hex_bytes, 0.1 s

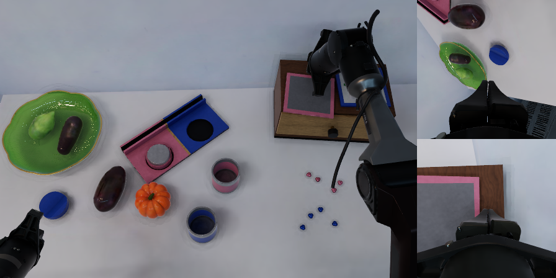R 231 704 583, -5 88 47, 15 -46 87, 0. L -323 660 186, -12 76 63, -42 54 -73, 0. Camera 855, -2 87 49, 100 2 0

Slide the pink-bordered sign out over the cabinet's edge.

7F47D183981F7ED80FFFF7FB8078007FC8017E8FFF
